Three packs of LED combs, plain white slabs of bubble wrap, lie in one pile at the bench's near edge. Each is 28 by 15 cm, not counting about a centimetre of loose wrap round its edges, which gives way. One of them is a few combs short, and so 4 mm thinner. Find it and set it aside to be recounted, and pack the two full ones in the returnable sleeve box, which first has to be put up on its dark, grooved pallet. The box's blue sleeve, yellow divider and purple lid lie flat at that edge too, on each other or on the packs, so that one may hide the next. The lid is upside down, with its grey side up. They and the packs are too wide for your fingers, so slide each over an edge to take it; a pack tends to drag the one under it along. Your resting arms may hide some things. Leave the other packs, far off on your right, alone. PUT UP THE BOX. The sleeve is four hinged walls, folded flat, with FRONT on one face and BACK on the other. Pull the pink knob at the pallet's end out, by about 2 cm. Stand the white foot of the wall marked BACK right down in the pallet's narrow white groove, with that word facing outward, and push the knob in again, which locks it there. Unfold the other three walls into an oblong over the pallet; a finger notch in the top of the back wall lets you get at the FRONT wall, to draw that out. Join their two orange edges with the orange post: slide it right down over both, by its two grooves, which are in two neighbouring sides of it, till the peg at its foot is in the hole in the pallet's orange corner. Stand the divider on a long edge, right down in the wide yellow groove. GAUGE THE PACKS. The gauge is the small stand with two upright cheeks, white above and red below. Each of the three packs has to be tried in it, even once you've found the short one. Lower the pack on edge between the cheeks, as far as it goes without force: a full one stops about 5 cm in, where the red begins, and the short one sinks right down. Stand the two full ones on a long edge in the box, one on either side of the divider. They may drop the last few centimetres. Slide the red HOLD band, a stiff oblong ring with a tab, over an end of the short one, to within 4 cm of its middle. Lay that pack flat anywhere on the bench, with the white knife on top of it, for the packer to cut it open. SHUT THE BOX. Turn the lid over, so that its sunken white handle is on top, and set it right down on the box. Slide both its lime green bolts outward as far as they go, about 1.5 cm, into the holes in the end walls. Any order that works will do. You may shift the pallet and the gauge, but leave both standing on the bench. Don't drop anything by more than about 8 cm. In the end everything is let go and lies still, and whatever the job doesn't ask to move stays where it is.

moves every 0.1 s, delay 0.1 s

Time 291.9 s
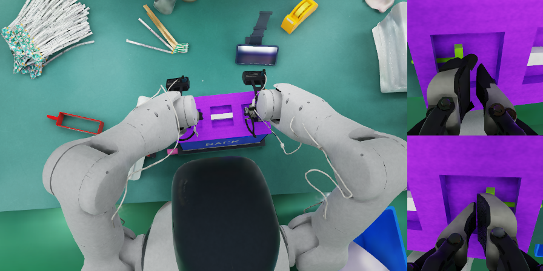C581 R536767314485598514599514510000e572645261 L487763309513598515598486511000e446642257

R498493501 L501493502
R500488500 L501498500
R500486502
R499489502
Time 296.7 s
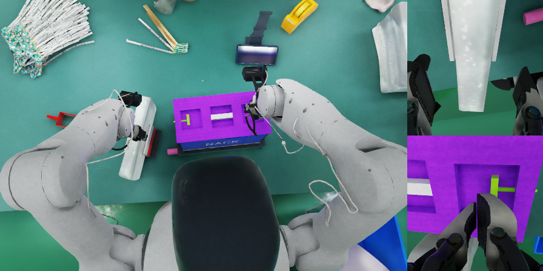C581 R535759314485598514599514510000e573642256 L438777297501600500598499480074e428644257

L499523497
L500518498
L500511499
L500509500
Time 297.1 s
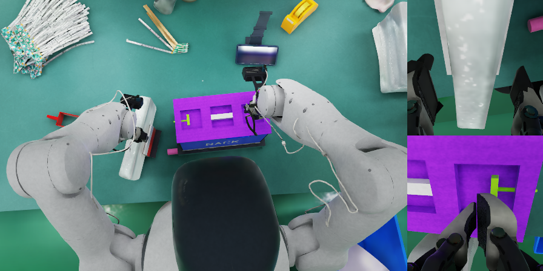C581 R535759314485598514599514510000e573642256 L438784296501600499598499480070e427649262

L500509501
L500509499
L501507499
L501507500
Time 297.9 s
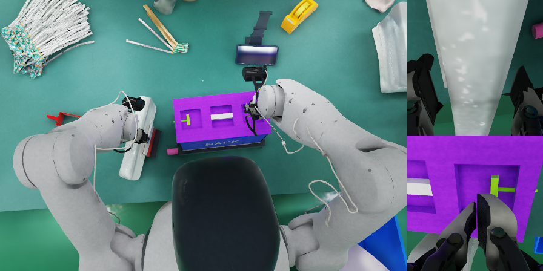C581 R535759314485598514599514510000e573642256 L438789296501600500598499480058e427652265

L501501500500500500468
L500501500500500501481
L500501500500500501482
L500501500500500501482
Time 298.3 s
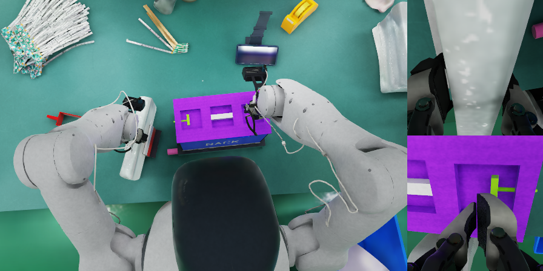C581 R535759314485598514599514510000e573642256 L438789296501600500598499479044e428652265

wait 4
R498499504505495503514 L499493500
R495498508511490505509 L499484500
R496498508512489505512 L500471501
R496498506511490504506 L500464502
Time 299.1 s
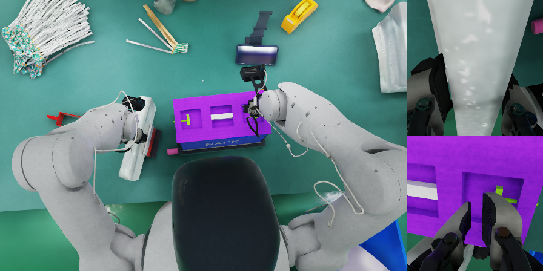C581 R533758317477594524596517524011e576642255 L438784295500600499598500479044e428649262

R497498505508493503500 L500467502
R497497505508493504509 L500467502
R496496508510491504508 L500464501
R498498506508493504505 L501467503
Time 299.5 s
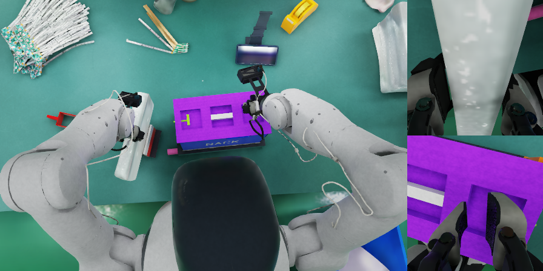C581 R531757320468589533591519538022e579642254 L438771295500600498598500479044e428641253

R497497507509492504509 L502467506503502499490
R495495508512490505508 L503465507504504498490
R497498504507493503505 L501475506504503498490
R497498504507493504509 L503480511507506497490
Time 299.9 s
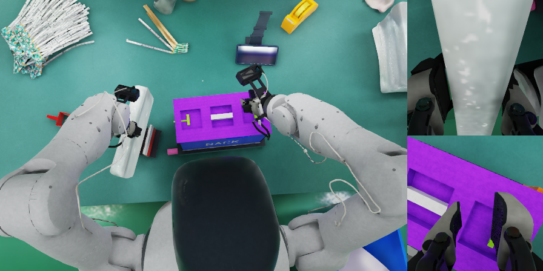C581 R529755323459582540584518550030e583643254 L438759298502600503597499475044e427636244

R494494508511489505509 L505479515510510496490
R494494507512488506514 L507476521513512495490
R493494507512488506510 L508479521514512494490
R494494506512489506514 L509481521514512494490
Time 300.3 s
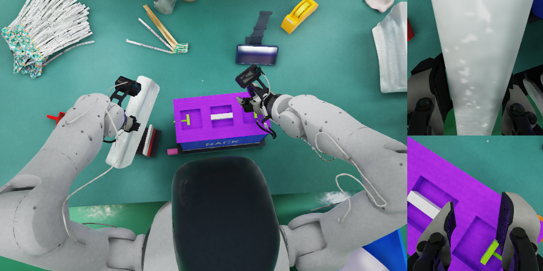C581 R526752326446572545574515565044e586645255 L440752304509598516592498461044e424634238

R494492507512489506509 L510482521513512494490
R494492506512488507513 L511483521513513493490e480504492
R494492506513488507509 L512484522513512492490e479506494
R495493504512489506514 L514485522513511492490
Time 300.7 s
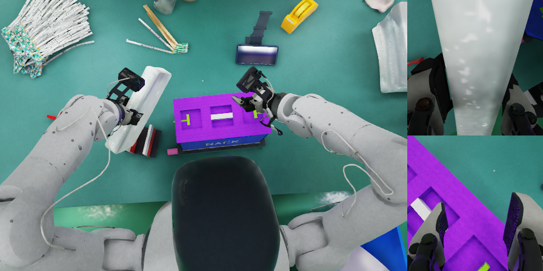C581 R522748329430555546558506581062e591650259 L445746313524592532582499442043e416635234

R495492504512488506509 L515486521513512492490
R496491504512488506513 L516487518513512491490
R498492504512489506509 L517488518513512491490
R498491502512488506510 L518489516512512491490
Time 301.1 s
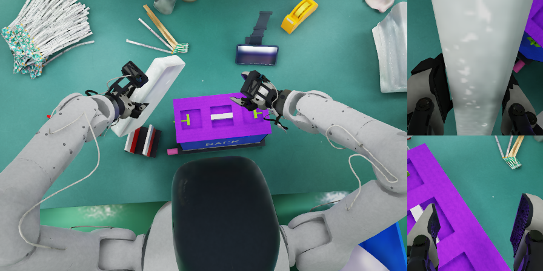C581 R520744330419542541544496590076e596655262 L450741320538582542571503430043e410638234

R498491502512488507506 L519490514512512491490
R499490502513489507500 L520490512512512490490
R500491501513489506500 L520490511511512490490
R500490500513488506500 L520489509511512490490
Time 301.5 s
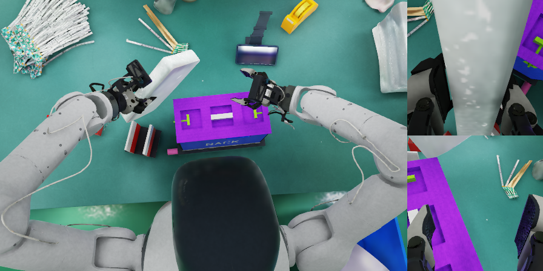C581 R519739330408525531526480594084e600662266 L459738326557568546556509418043e402645237

R501490501513488506500 L520489508512512490490
R502490501513488506500 L521489505512512490490
R503490500513488506500 L520489504511512489490
R503489499513488506500 L519488503511513489490
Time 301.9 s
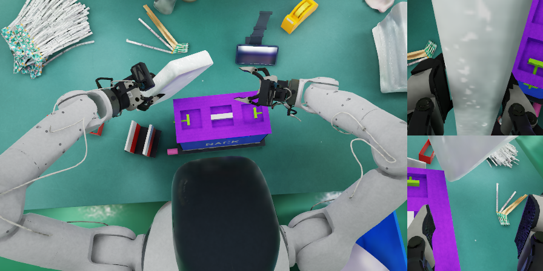C581 R519735329402512518513466593084e602668269 L466735327572553545544516411043e397651241

R503489499513488505500 L518488502511512490490
R503489499512488505500 L517487501511512490490
R502489499512487506500e504521509 L517487500512512490490
R500494500507492503500e508518504 L515487499512512490490
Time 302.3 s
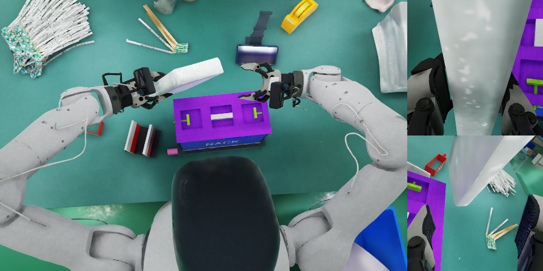C581 R520729328400501498498448585084e602674272 L474730327587534536528527408043e393659247

R501498502 L515487497511513490490
L513486497511513489490
L513487496511512490490
Re508507497 L509491498506507494490
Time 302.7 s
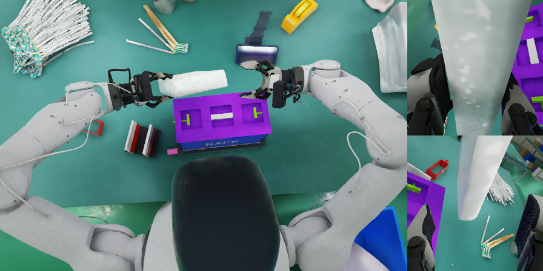C581 R520728329400500497498446584084e604678273 L479726325596518523515539409043e393665253

Re510509496 L508491498505507495490
L508489497507509493490
L509490498507508493490
L506494500504504496490
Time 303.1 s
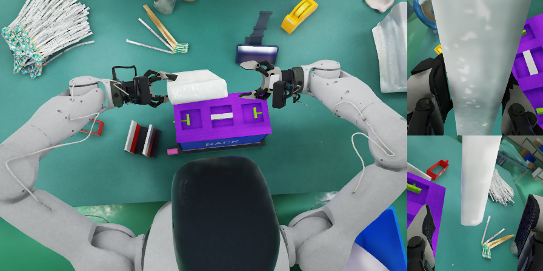C581 R520728328400500497498447585084e606679272 L481724323599509514508545411043e394668257

L505493499504504497490
Re509509496 L506491498505506496490
Re509510496 L507491499505506495490
R501498501 L506492499504505495490
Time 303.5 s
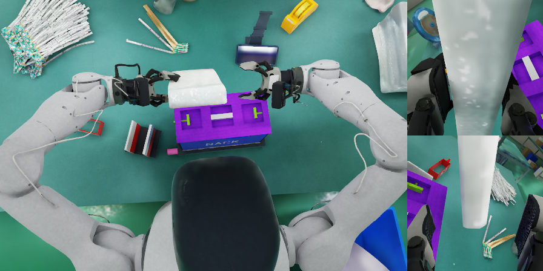C581 R520729328400500497497447585084e607680272 L482723322600506508504549413043e396670259

L506492499504505496490
L505493499503504497490
L504494500502502498490e498506501
L502495500e496505499
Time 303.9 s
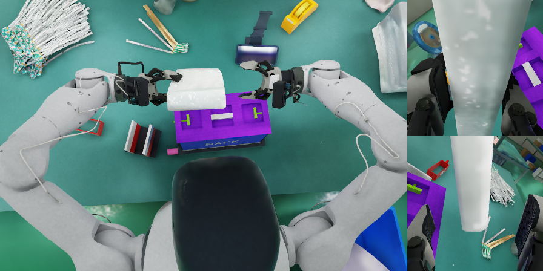C581 R520728328400500497497447585084e608681271 L484722322600502502500552415043e397672262

L501494502
L501495501
L501495501
L501495500
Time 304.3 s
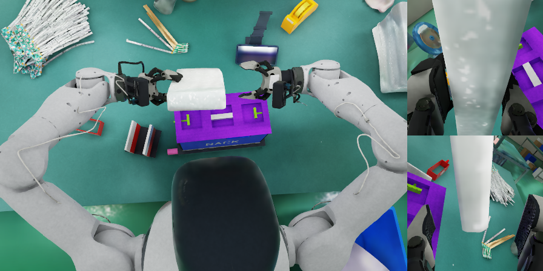C581 R520728328400500497497447585084e608681271 L484721322600502502501552415043e396673262

L501496500
L501498500
hold
hold
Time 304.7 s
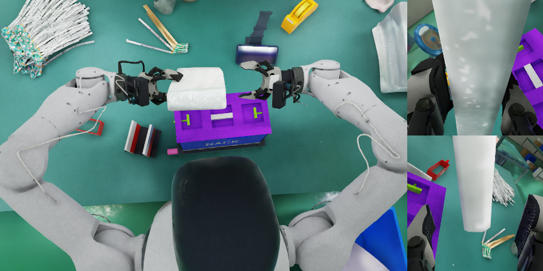C581 R520728328400500497497447585084e608681272 L484721322600501502501553415043e396673262

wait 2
R486500500500500500495
R474500501500500500495
R478500498
R481500498500499500493
R481500500500500500494
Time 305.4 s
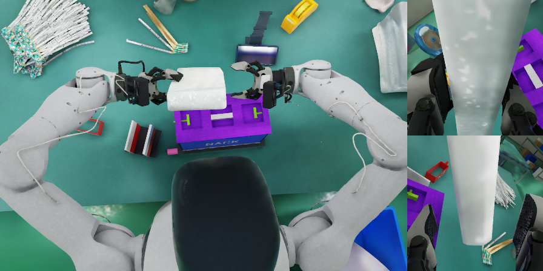C581 R513729329400500497498447585077e605681274 L484720322600501502501553415043e396673262

R480499499
R484500499
R491500499
R492500499
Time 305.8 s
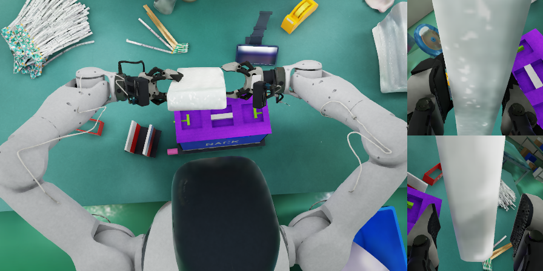C581 R507729328400500497497447585074e603681275 L484720322600501502501553415043e396673262

R492500500
R491500499
R492500499
R492499499
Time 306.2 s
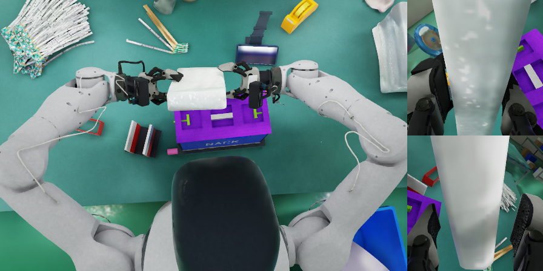C581 R504729328400500497497447585074e601681276 L484720322600501502501553415043e396673262

R493499499
R494500499
R495500500500500501460
R496500500500500501460
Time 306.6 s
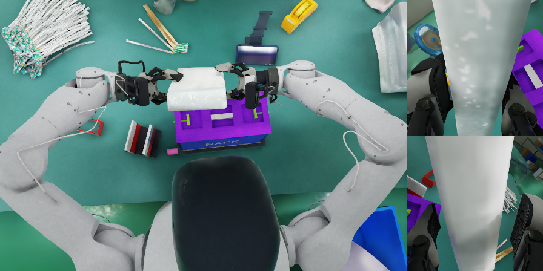C581 R502729328400500497498447585061e601681277 L484720322600501502501553415043e396673262

R498500500500500500464
R499499500500500500482 L500500500500500500484
R499499500500500500483 L500500500500500500484
R499499500500500500484 L500500500500500500484
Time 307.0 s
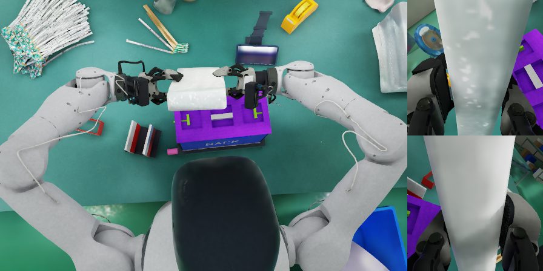C581 R502729328400500497498447585042e600681277 L484720322600501502502553415042e396673262

R499499500500500500484
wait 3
L500500500500500500531
L499500500500500500531
R500499500500500500483 L498502500500500501523
R500498500500500501483 L498503500500500501506
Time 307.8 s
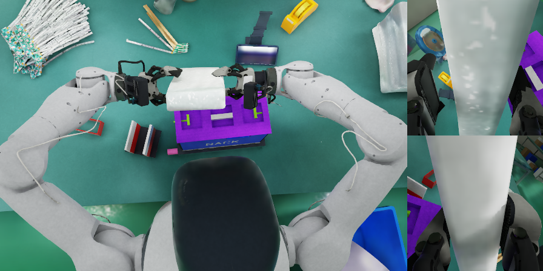C581 R501729328400500497497447585044e600681277 L484720322600500502502553415071e396674261

R500499500500500501483 L483503501
L468503502499499501500
L460503505
L475502503e485509490
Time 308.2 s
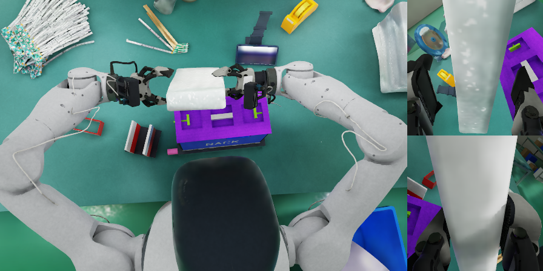C581 R501729328400500497498447585044e600681277 L475720321600500502501552415072e393675259

L477508506497494499500e482514488
L471513507493490497500
L478513504494493499500
L483516505492492499500
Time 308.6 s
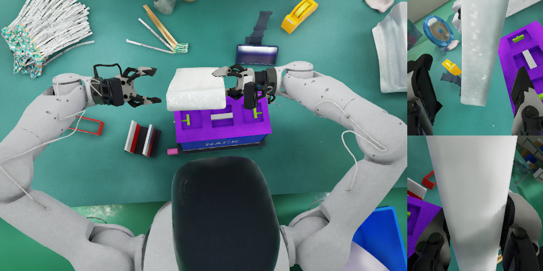C581 R501729328400499497498447585044e600681277 L466723323599498510510548413072e387679254

L480520508489488498500
L475527507487485497496e483515483
L475526506487485497500e483514482
L476524506487485497495
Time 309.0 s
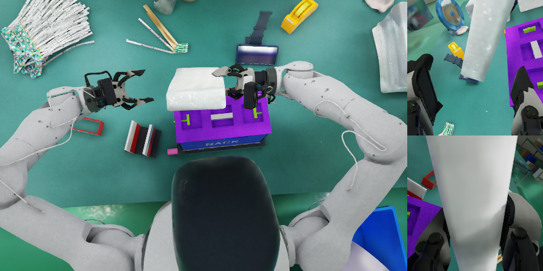C581 R501729328400499497498447585044e600681277 L457730327595496530529533410069e382682249

L476524507487485497500
L476525506487485497500
L475526505487485497500
L475525505487485497500
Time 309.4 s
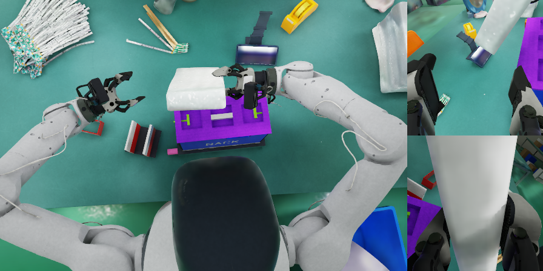C581 R501729328400499497498447585044e600681277 L448738330587498550550515415067e378686242

L475525505487485497500
L476524504488485497494
L475524504488486497494
R492500506501505499490 L475524504487486496495
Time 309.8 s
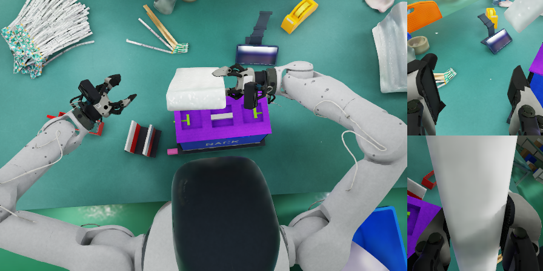C581 R501729328400499497498447585044e600681277 L437747333574503567567498426062e375688237

R484500513501511499490 L475524504487485496500
R479500512501512500490 L475525503487485497500
R478500510501511500490 L474524503487486497500
R478502510501511499490 L474522504487486496500
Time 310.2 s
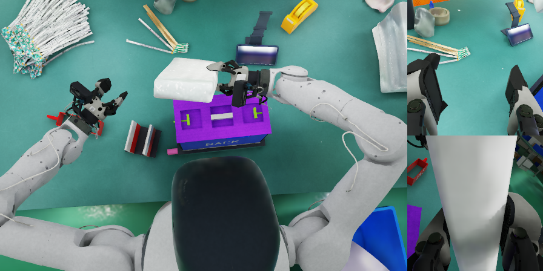C581 R495729334401499515513445583044e599681278 L427756335558512580581481444061e374690233

R478502511501512499490 L474522503487486496500
R477502510501512499490 L474522502488486497494
R477502509500511499490 L473522502488486497494
R477502509500511499490 L473522502487487496494
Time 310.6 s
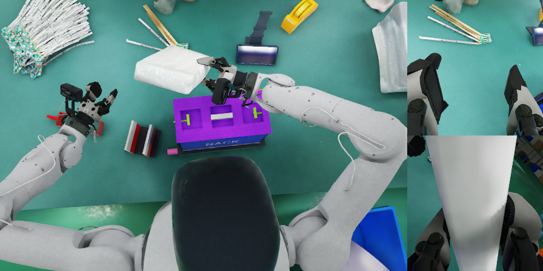C581 R487729340406500534528444578044e595681280 L415765337541524588589468467056e373691230

R477502510501511500490 L473522502487487496500
R476502510501511500490 L471521501487486496500
R476503510501511499490 L470521501487486496500
R484502503501506499490 L471520500487486496500
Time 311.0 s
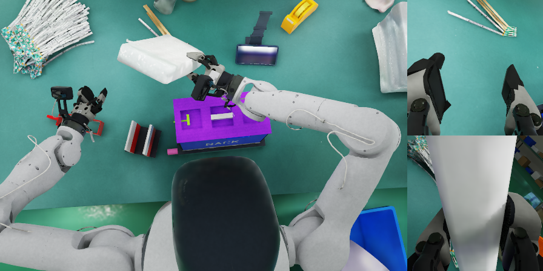C581 R479729347414499552543443570044e590681283 L404773337526538589590457492053e372691228

R491501497 L471519500487487497500
R497501498 L471518500488487496494
L469517500488486496494
L471518498487487497495
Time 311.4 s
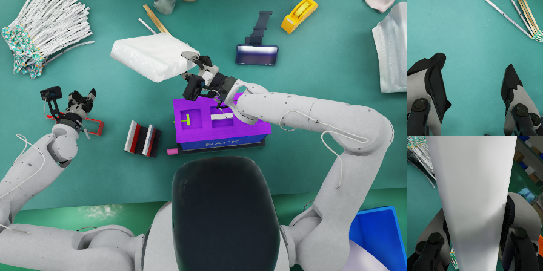C581 R477730346415499552543443570044e587682284 L392781337511553584586452518048e372691228

L471518497487487496500
L471516497487487496500
L471516496487487496500
L471515495487487496500
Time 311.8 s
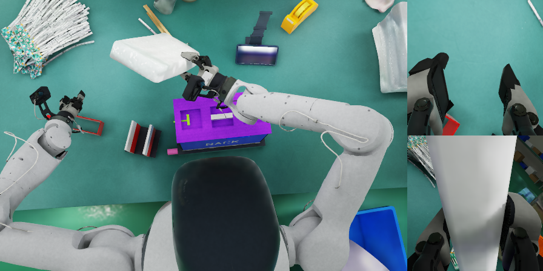C581 R477730346415500552543442570044e587682284 L380788335500567574576452544047e373690230

L471515494487487496500
L471514494487487496500
L472513493487487496500
L472512492488487496500
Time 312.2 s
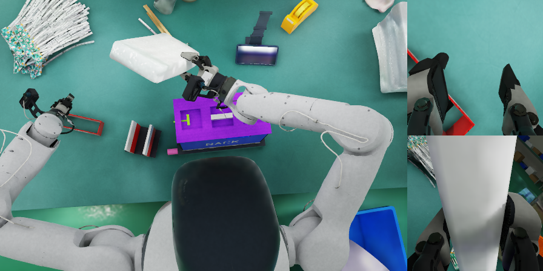C581 R477730346415500552543442570044e587682284 L369794332493580559562457566047e374689234

L472512491488487496500
L472511490487487496500
L474510491487487497500
L484506495493492499500
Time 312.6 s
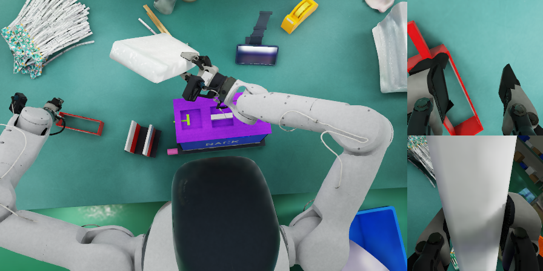C581 R477730346415500552543442570044e587682284 L358798328489590542544467583047e376689239

L486505495494493498500
L485507491492491497500
L483506493493491499500
L491504495496496499500
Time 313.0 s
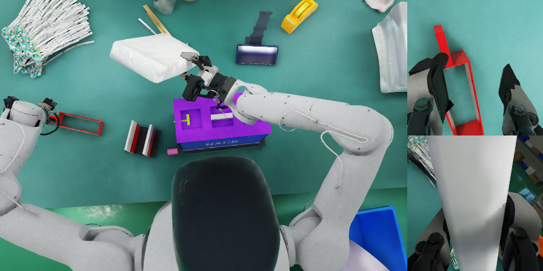C581 R477730346415500552543442570044e587682284 L353800325487594532533473590047e378690243

L492503495496497499500
L491504495496495499500
L492504496496495499500
L494503495496497499500
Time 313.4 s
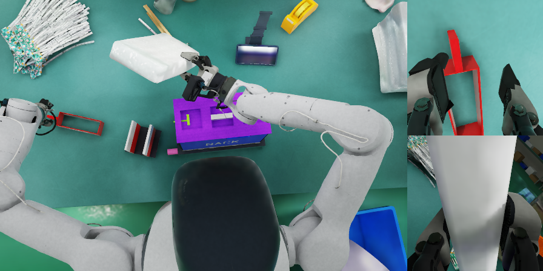C581 R477730346415500552543442570044e587682284 L351801323488596527527477593047e379691246

L494503496497497500500
L493503496497497500500
L494503496497497499500e506499509
L494502496497497499500e506498509
